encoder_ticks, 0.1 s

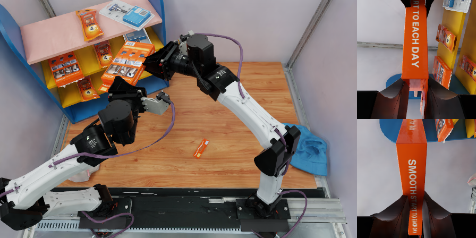R joints 41 107 116 -17 -21 87, 349 124 444, 45 88 -13, -6 -11 -99, 17. L joints -57 59 70 -15 -57 81, 275 183 441, 100 0 -5, -5 -10 -99, 17. Camera -159 0 965, 51 2 -86, 1 -100 -2
2512,3260,3369,1851,1806,3034,17,1394,2715,2844,1881,1401,2969,17

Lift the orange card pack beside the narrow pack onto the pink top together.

2530,3313,3393,1962,1814,3065,0,1440,2699,2824,1924,1433,3079,0
